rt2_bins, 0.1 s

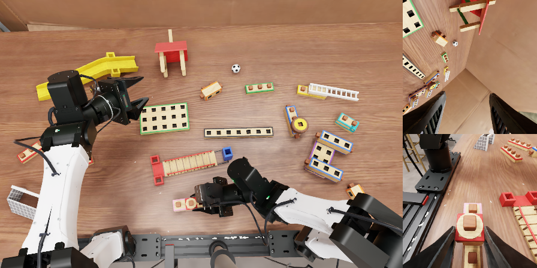R 112 50 73, -11 87 -47, 99 13 1, 31. L 371 177 251, 64 -64 -43, 64 14 75, 53. Camera 27 32 872, 34 0 -94, -2 -100 -1

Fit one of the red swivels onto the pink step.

0 128 128 128 128 128 128 255 128 128 128 128 128 128 105
